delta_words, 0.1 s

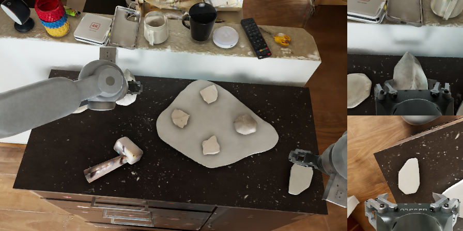R 369 786 243, 10 96 24, -92 0 40, 101. L -151 792 498, 1 86 50, 100 0 -3, 76. Camera 862, 0 89 45, 100 0 0

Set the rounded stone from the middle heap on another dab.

R right 0 tipaway 0 open 1 L right 19 up 2 near 13 cw 3 close 41
